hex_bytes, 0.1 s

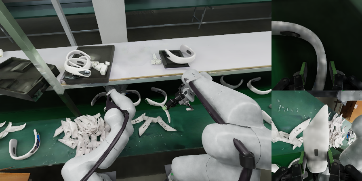R 195 780 483, -66 71 -25, -59 -70 -41, 46. L -330 1061 840, -65 75 16, 29 5 96, 52. Camera 1073, -2 76 64, 100 3 0

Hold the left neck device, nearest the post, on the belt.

800800800800800800ED8800800800800800800681
